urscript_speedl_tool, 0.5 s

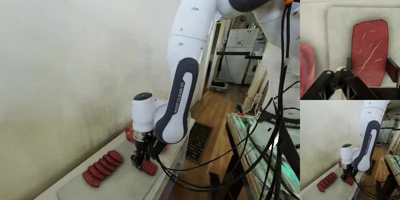R -22 505 398, 0 100 0, -59 1 -81, 59. Camera 523, 0 41 91, 100 -1 0

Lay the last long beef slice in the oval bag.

speedl(in_tool([0.000, -0.007, -0.092, 0.00, 0.00, 0.00]), a=5)
rq_move(135)
